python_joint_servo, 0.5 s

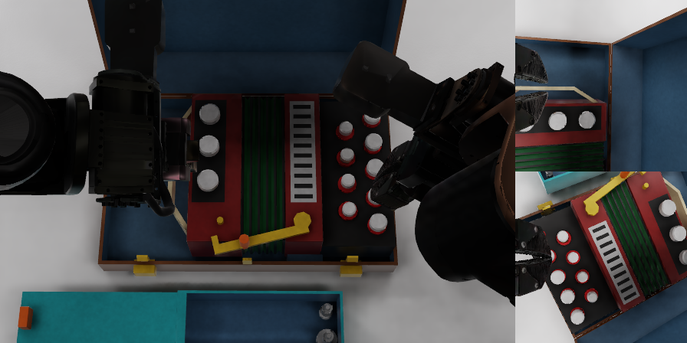R joints -38 -30 50 -113 36 82 84, 441 -116 92, 13 27 -95, 92 -40 1, 0. L joints -82 43 -99 -106 140 16 69, 462 117 97, 31 1 -95, 3 -100 0, 12. Camera 159 0 861, 36 2 -93, 3 -100 -1
right.servo_j([-0.661, -0.518, 0.879, -1.965, 0.625, 1.429, 1.459])
right.gripper.move(0.000)
left.servo_j([-1.423, 0.751, -1.730, -1.855, 2.446, 0.284, 1.204])
left.gripper.move(0.012)

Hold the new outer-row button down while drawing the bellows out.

right.servo_j([-0.641, -0.508, 0.868, -1.952, 0.621, 1.409, 1.441])
left.servo_j([-1.397, 0.736, -1.746, -1.835, 2.414, 0.269, 1.181])
